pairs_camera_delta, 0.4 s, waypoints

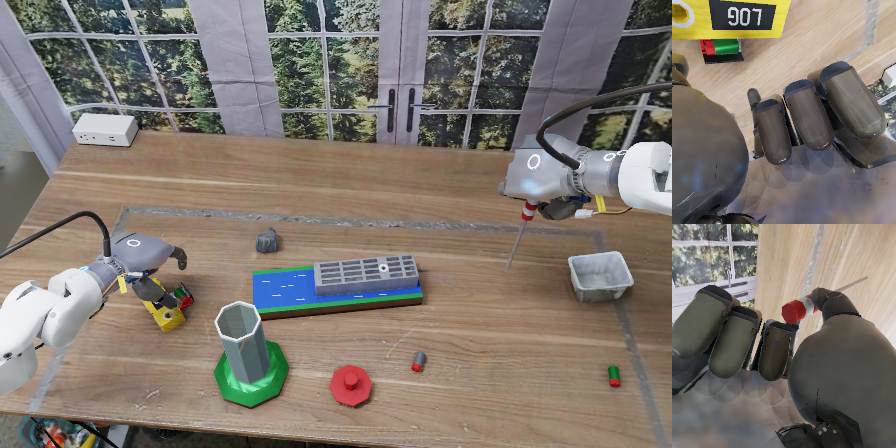R 302 -32 804, 38 18 91, 67 63 -41, 12, tips -52 -152 228, -54 -177 230, -27 -144 133, -6 -146 124, 10 -148 125. L -299 113 969, 4 56 83, -7 -83 56, 63, tips -72 128 225, -72 204 225, -29 150 123, -9 152 120, 9 156 115. Camera 878, 0 -65 -76

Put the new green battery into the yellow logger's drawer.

R: position x=+0 y=+0 z=+0 rotation rx=-0.1 ry=+0.0 rz=+0.1 grip=-12 thumb thumb_x=+0 thumb_y=+1 thumb_z=+0 index index_x=+0 index_y=+1 index_z=+0 ring ring_x=+0 ring_y=+0 ring_z=+0 | L: position x=-15 y=-7 z=-6 rotation rx=+1.0 ry=+8.2 rz=+27.3 grip=+20 thumb thumb_x=-4 thumb_y=-8 thumb_z=-1 index index_x=-5 index_y=+10 index_z=-1
